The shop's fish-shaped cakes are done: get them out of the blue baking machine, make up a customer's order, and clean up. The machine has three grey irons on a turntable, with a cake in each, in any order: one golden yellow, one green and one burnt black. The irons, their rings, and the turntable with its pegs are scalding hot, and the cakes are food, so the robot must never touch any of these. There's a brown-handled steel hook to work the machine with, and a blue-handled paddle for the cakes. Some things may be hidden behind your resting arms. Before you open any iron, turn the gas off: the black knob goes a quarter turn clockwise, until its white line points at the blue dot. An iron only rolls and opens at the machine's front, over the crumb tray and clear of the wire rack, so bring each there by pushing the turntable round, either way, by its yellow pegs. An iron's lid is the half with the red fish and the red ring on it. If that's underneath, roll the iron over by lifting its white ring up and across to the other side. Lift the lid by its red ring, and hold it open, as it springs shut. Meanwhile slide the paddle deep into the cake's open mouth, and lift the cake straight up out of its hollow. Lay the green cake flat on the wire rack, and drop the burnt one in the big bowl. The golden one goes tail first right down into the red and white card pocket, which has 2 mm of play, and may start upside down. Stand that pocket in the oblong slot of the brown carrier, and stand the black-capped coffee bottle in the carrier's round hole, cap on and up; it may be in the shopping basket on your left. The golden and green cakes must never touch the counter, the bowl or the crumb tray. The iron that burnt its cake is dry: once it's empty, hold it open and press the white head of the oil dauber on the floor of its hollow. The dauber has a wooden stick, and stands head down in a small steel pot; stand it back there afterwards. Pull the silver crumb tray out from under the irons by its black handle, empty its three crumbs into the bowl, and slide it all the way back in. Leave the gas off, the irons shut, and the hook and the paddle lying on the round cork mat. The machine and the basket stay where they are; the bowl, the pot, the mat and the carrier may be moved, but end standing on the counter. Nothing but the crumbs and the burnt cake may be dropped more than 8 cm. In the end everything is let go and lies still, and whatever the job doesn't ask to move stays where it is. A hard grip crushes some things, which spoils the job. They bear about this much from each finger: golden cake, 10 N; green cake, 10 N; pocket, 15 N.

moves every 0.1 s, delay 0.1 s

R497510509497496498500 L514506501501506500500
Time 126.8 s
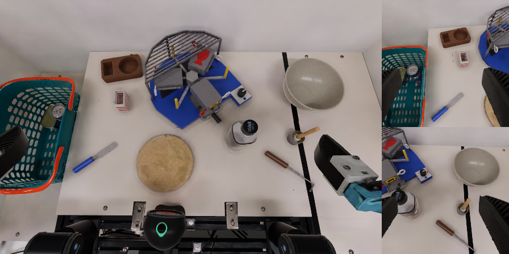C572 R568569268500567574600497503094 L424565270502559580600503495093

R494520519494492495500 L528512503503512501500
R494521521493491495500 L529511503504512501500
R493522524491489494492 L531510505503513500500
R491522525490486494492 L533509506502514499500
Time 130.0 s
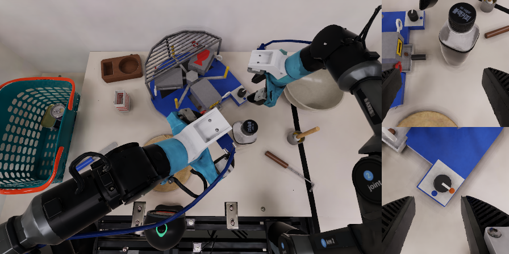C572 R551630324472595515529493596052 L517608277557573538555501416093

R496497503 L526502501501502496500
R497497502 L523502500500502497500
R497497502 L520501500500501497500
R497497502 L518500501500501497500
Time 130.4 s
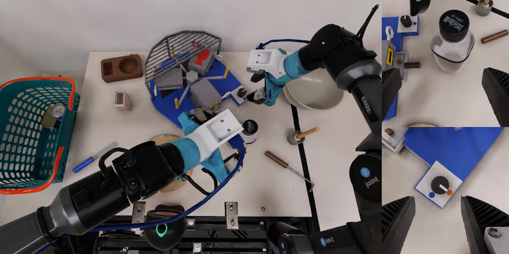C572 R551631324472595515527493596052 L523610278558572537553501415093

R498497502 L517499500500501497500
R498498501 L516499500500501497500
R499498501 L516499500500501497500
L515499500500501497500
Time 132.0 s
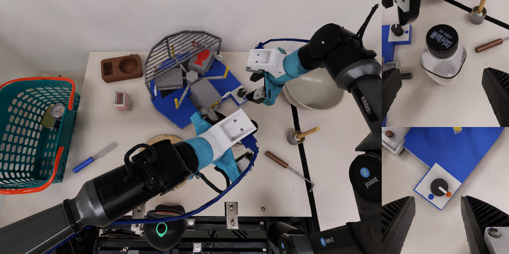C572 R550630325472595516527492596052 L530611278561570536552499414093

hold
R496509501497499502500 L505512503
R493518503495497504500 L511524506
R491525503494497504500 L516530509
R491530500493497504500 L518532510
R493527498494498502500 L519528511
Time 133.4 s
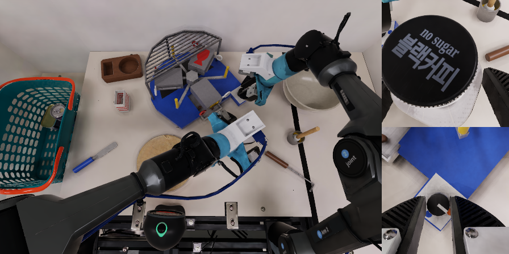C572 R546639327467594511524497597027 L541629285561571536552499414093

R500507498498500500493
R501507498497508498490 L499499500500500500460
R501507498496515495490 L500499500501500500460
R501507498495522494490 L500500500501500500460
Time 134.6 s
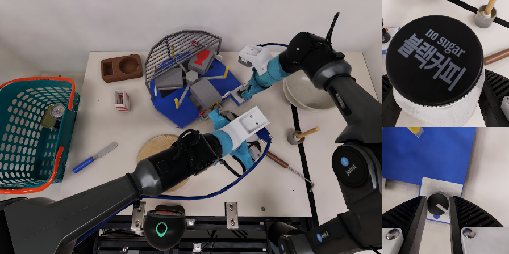C572 R546639327475596514569507572024 L541623285561570536552498415071

R501509498495515500500 L463476500498492501490
R501509497494516499500 L457479501497490502490
R500510496494515498500 L455481502497490503490
R501510496493515497500 L453481502497489503490
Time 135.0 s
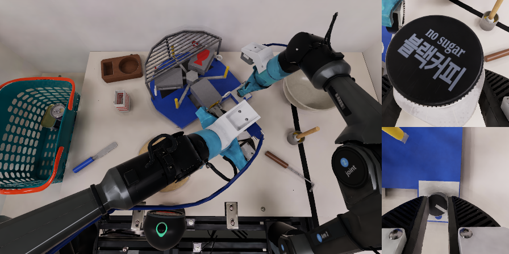C572 R547639328476596515580510559020 L532614284559571540558497419071

R500510496494510497500 L466488501498492502490
R500510495494510498500 L466488501498492502490
R500509495493511500500 L463486501497492502490
R501509495492514501500 L456483500497490502490
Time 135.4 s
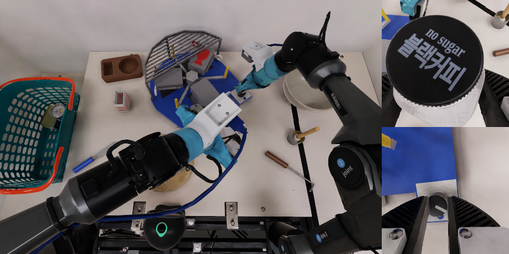C572 R547639328480597515587511548020 L521608285554572543565496424071

R500510494492510500500 L466487501498493502490
R500510494492510500500 L466488500498492502490
R500509493492511500500 L462487500497492503490
R500509493492514500500 L455485500497490503490
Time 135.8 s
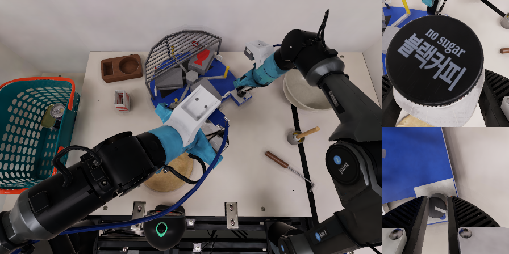C572 R547639328480597514593514535020 L511603285550573546571495430071

R500509493493510500500 L466489501498492502490
R500509493493510499500 L466489500498492502490
R500509493492511499500 L462488500497491502490
R500509493492514499500 L456485499497490503490
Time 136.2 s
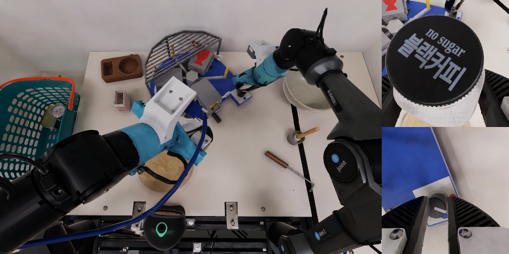C572 R548639328481597513596516522020 L501598285546574549577495436071

R499509493493510499500 L465489500497492502490
R499509493494510499500 L466488499497493502490
R499509493495512499500 L463484499498492502490
R499508493495514500500 L458480499497491502490
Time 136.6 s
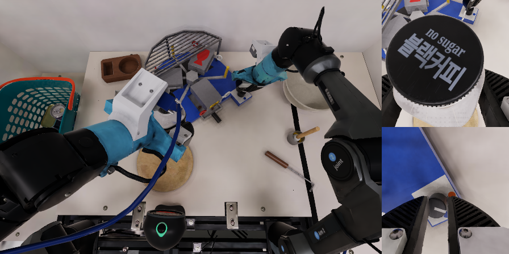C572 R548639328483598512598517508020 L489594286539576551583495444071

R499509493496510499500 L469484498498493501490
R499508494497511499500 L468487500498492501490
R499508494498512499500 L464489501497491501490
R499508494499515500500 L457488503496490501490
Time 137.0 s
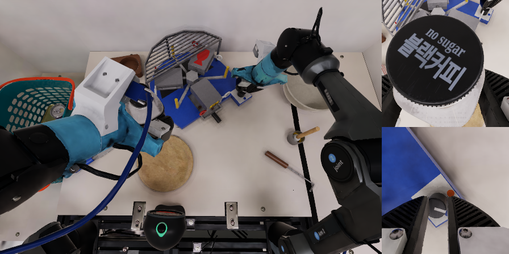C572 R548639328484598513598517494020 L479589287534577554587496452071

R499508494499510499500 L468490501497493501490
R499509495500511499500 L470497505497492501490
R499509495500512499500 L469505511497491501490
R498509495501514499500 L463509515497489501490
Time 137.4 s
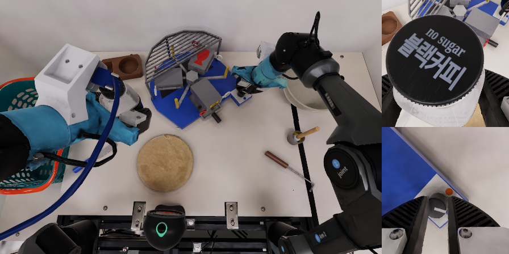C572 R549639328486598517596517480020 L468586290527579555592496461071

R498508495500510499500 L473508510497492501490
R498509496499505499500 L476513511497493500490
R498509496 L475517516497492500490
R498509496 L471522521496490501490
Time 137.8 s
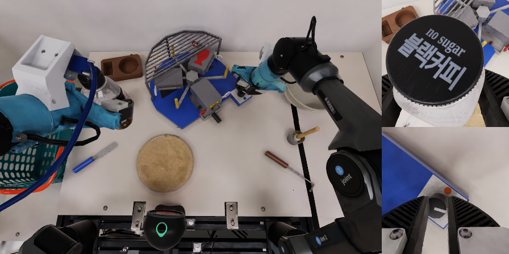C572 R549639327488597520594518470020 L458588294521580556596496471071

R498509496 L479518516497493501490
R497509496498499499521 L479519516497493501490
R498509496498499499521 L476520518497492500490
R499508495498500499511 L472523522497490500490
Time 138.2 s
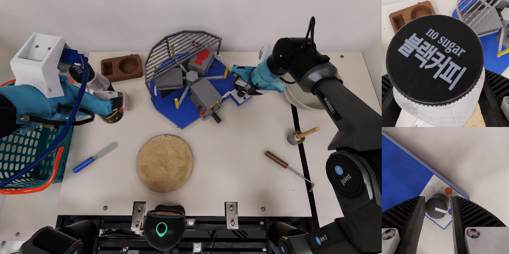C572 R548640327488597519594517470034 L449594301514581556598496480071

R501502498 L479519516497493500490
R502496502 L479519516497493500490
R503495503 L476520518497492500490
R502496503 L472523522497490500490
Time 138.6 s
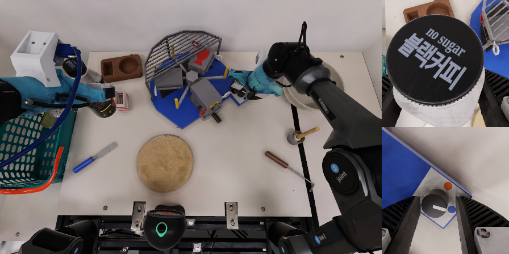C572 R547643325489598517594516469040 L441599307508583556599497490071

R502496502 L479517516497492500490
R502487500 L479517517497492500490
R502480498 L475517520498491501490
R502475496 L472517523498490501490
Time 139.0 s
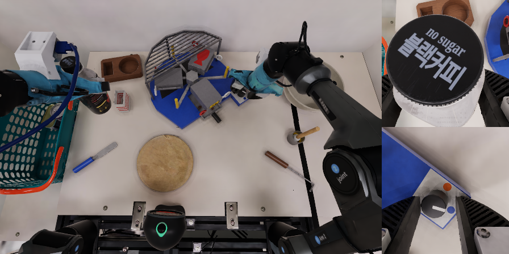C572 R548642326489598518594516470040 L434606312503585553600497499071

R502479496 L476512518499492501490
R502482495 L479510516499493501490
R502484494 L481508514500493501490
R503484494 L482508513500494500490
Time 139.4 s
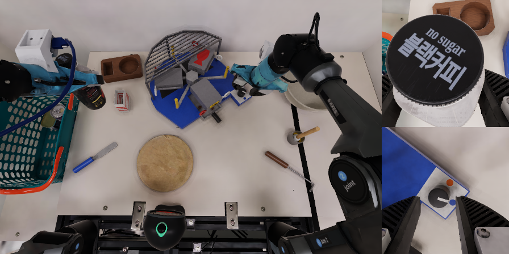C572 R548636325489598519594517470040 L427611318498586552600498508071

R503485495 L484507512499494500490
R503487496 L486506510499495501490
R503490496 L489505508499496501490
R503491496 L490504506500497501490
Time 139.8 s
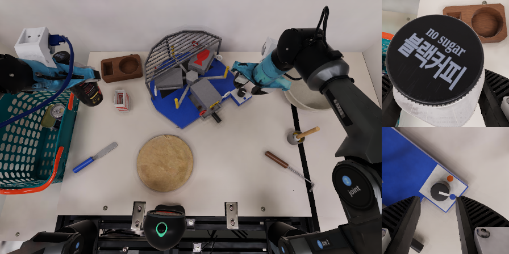C572 R548632325489598518594516471040 L423613322495586551599498513071

R503491496 L490504506500497500490
R503491497 L490503506500497500490
R503490497 L490503506499497500490
R503492497 L493502505
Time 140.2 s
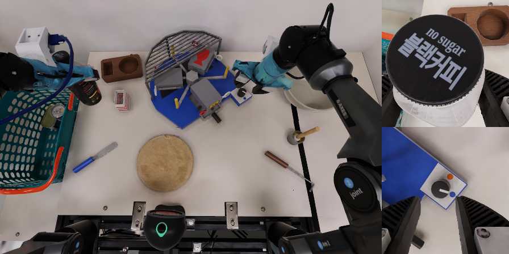C572 R548630324489598518594516471040 L421615323494586550599499515071

R504494497 L495501503
R503496497 L497501501
R503497498 L497501500
R503497498 L497501499
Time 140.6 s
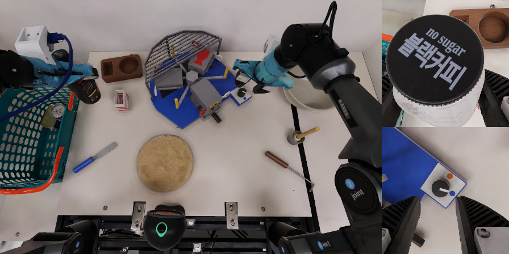C572 R548629324489598518594516471040 L420615324493586550599499516071

R503497498 L497501499
R502497498 L498500499
R501497499
hold
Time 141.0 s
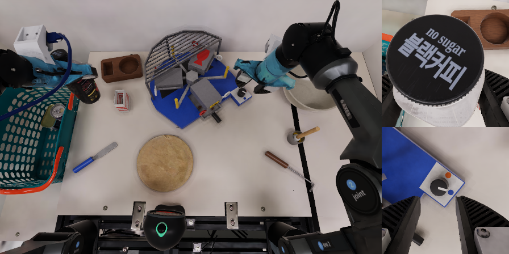C572 R549629324489598518594516470040 L419615325493586550599498517071

hold
hold
hold
hold
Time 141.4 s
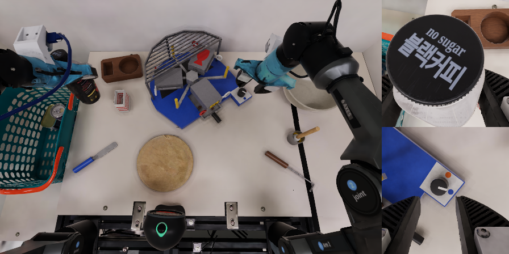C572 R549628324489598518594516470040 L419615324493586550599498517071

hold
R499509502499496500500 L509500512503504500490
R498518504498493501500 L518499525506509500490
R497523506496491501500 L524498532508512500490
R495527506496491501500 L530496537510514500490
R494526506497493501500 L533495539511515499490
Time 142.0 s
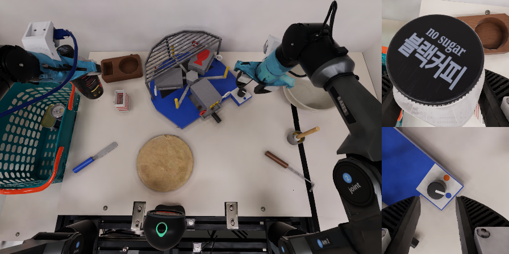C572 R549632325488598515596515476040 L422616330496585553600499510071

R494523504497494501500 L532495537511514499490
R494521505499496502500 L533495538511515499490
R495519505 L533494538511515499490
R495518505 L532494537511514499490
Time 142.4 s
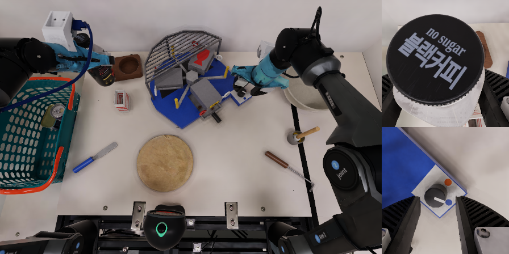C572 R548637326487598512597515481040 L431617342505580560600499494071

R496516502 L532496537511514499490
R497513500 L533498537511514499490
R497510499 L527499530509511499490
R497509499 L518504518507507499490
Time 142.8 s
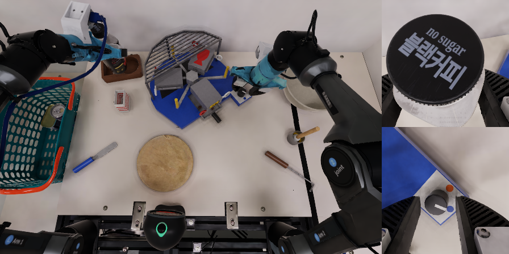C572 R548639327487598513597516481040 L439618353515574566598500479071

R497509499 L511510510504503498490
R497509499499500501472 L506512506503501498490
R497508499499500500472 L504515503
R499505499499500500483 L503516501
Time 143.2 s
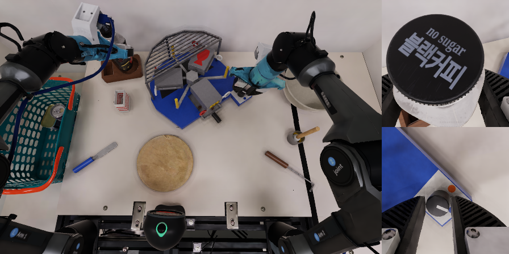C572 R547640327486598513597517481028 L443621357518571567597500474071

R500505499499500500485 L503515501
R499505499499500500485 L503515501
R500505499499500500485 L503518501
R500505499499506500490 L503516500
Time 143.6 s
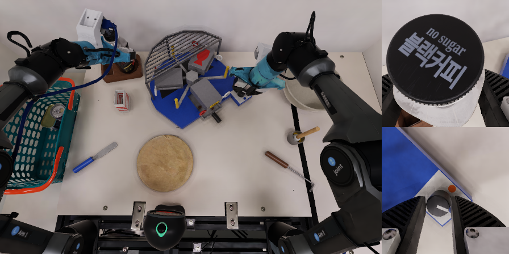C572 R547640327486598513597517481027 L443625357519570569597499474071

R500505499499511500490 L502514499
R500505499499515500490 L501507499
R500505499499517501490 L501502499
R500505499499518501490 L501502499
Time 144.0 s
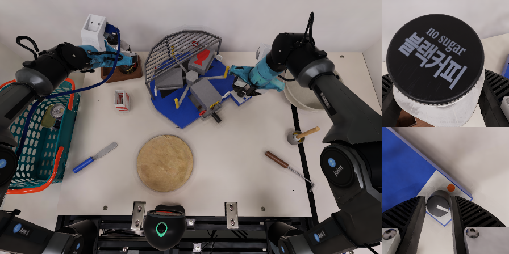C572 R547640327487598514594517472027 L443628357519571568597499474071

R500505499499518501490 L501502499
R501505499499518500490 L501501500
R500505499499518500490
R500506499499518500490
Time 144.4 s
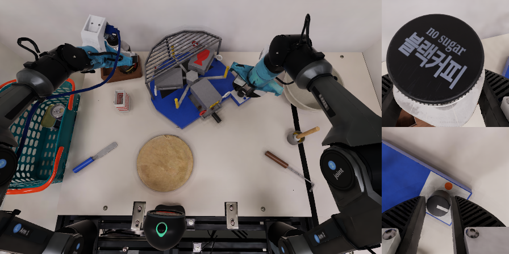C572 R547640326489598516588517455027 L443629357519570568597499475071

R501506499499517500490
R501505500499512500490
R501505500499509500490
R501506499499508501490
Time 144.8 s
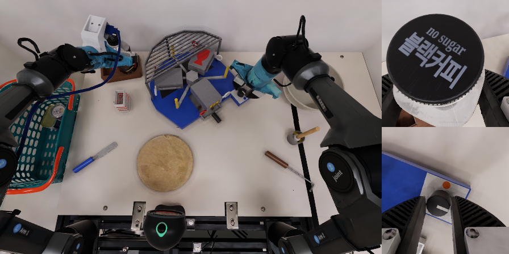C572 R548640326492598517582516446028 L443629357519570569597499475071

R501506499499507501490
R501505499499507501514
R501505499499507501513
R501505499499506501510
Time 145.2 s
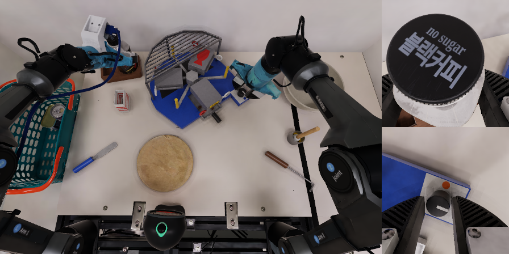C572 R548641326492598517580516442034 L443629357519570569597499475071

hold
R500497501
R500497502
R501486499
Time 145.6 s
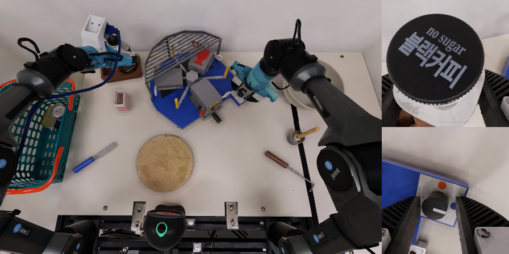C572 R548643326492598516577516439040 L443629357519570569597499475071

R501477497
R501473496
R501472496
R501475496
R502479497502499500500
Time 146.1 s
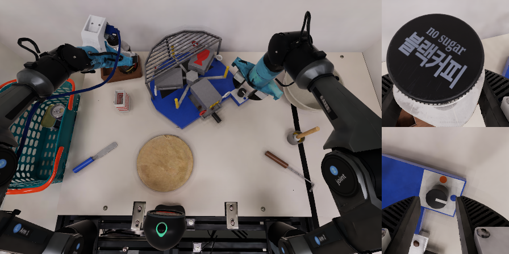C572 R548637325492598516577516439040 L443629357519570569597499474071

R502481497
R501483497
R501485496
R501485497
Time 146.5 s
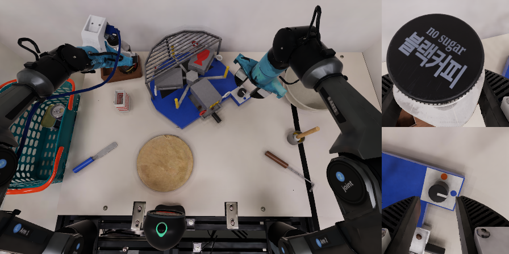C572 R548633324492598517577517439040 L443629357519570569597499474071

R501484497
R501486498
R501489499
R501491499
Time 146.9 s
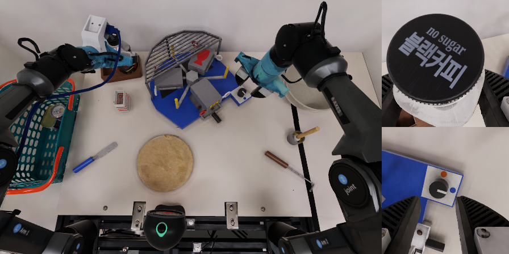C572 R548631324492598517577517439040 L444629357519570569597499474071

R501492499
R500492499
R500492499
R500493499
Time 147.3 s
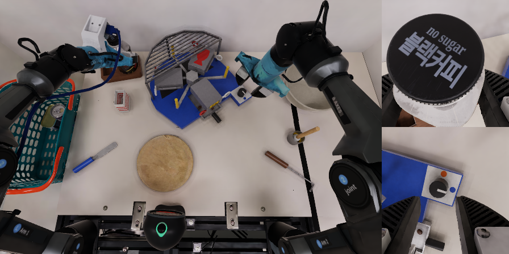C572 R548630324492598517577517439040 L444629357519570569597499474071

R500496499
hold
hold
hold
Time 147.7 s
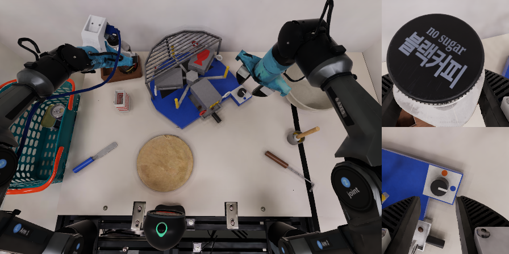C572 R548628324492598518578517440040 L444629357519570569597499474071

hold
R496493495505494499500 L500500499500500500521
R493486491510488497500 L500500499500500500521
R490481489514484496500 L500500500500500501517
R487480489515482496500 L500498501
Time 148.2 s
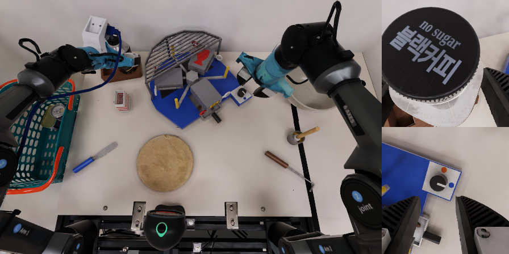C572 R548625321492597522582519446040 L444629357519571568597499474089

R486481489515481496500 L496487492
R487481490515481496500 L492475482
R490488494511487497500 L493477484
R490488494511488497500 L492471484
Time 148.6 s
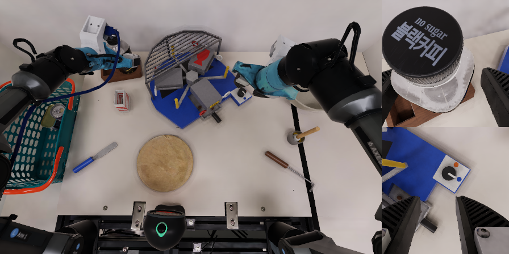C572 R544618317489593535592523467040 L444626354519571568596499474090

R490487493512487497500 L491468482
R491490494510489497500 L491475484
R491489494511488496500 L490474481499500501500
R490489493512487495500 L489473476497501501500
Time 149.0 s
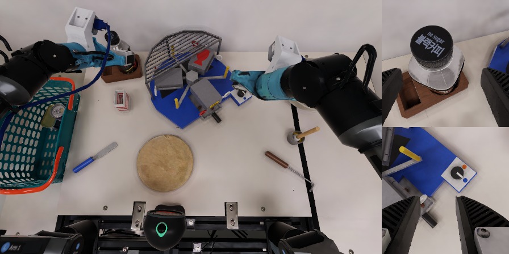C572 R542614315487589544596523482040 L443616349520570569596499473090

R491491494510488495500 L490478477497501501500
R491495496510489494500 L488489471495503504500
R492500496511490494500 L486502465492506506500
R491503495511489494500 L485511458490508508500
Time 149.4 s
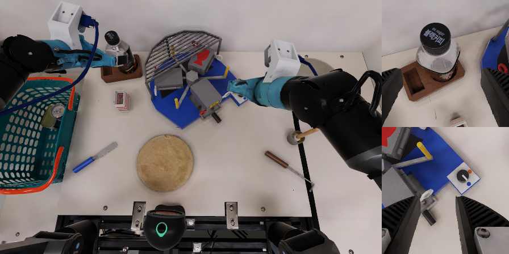C572 R539611312486585551598518496040 L441610341520573566596500471090

R493503498508492496500 L488509470492506506500
R493506499508492496500 L488510470493507506488
R493509498510492495500 L487511467492507507488
R492513496511491494500 L485515460490509508493
